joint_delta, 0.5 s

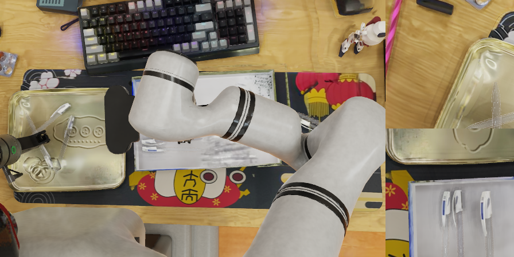R joints 39 95 -124 -115 -124 -104 159, 226 -159 46, 0 1 -100, 100 5 0, 7. L joints -54 -91 160 126 -45 -90 -134, 190 161 14, 16 8 -98, 42 -91 -1, 16. Camera 149 -202 714, 10 4 -99, 0 -100 -4

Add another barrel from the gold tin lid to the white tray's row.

R449528431507428547499493 L525489488503520477514484
